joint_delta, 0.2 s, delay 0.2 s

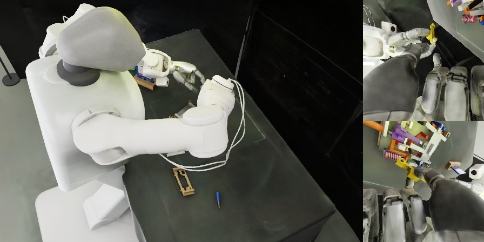R joints 116 -32 -40 94 -53 8 -17, 468 -44 168, -22 20 -95, -97 -11 20, 8, tips -44 -88 193, -41 -100 193, -27 -77 97, -8 -80 92, 11 -86 81. L joints 64 -55 3 110 -52 -28 -14, 452 30 190, 14 -89 -44, 93 27 -25, 19, tips -46 79 194, -46 106 193, -27 78 98, -5 79 94, 13 85 84. Camera -59 -776 1223, 29 53 -80, 89 -46 1

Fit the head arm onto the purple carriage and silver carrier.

R539555457533412481427492r500500500 L517566467468405452453502t500501500i500499500
